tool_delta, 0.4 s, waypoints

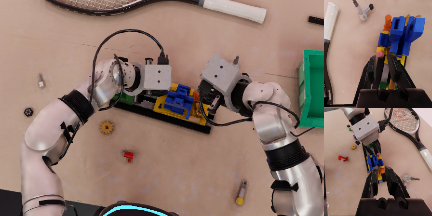R 85 786 270, -60 70 38, 52 -2 85, 15. L 7 871 303, 66 74 11, -5 19 -98, 24. Camera 936, 0 96 28, 100 0 0

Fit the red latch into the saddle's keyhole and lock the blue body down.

R500500500500500500499 L503500494500501501502
